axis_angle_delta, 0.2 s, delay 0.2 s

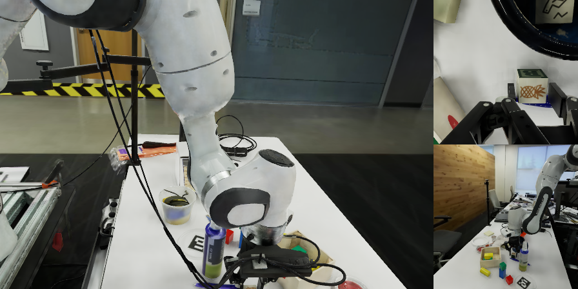R 558 -41 28, 0 0 -100, -100 4 0, 44. Camera 354 -507 607, 18 90 -41, 98 -15 9

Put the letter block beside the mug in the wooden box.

position: -0.3 0.0 0.4; rotation: 0.10 -0.95 0.31 0.1; gripper: 0.0
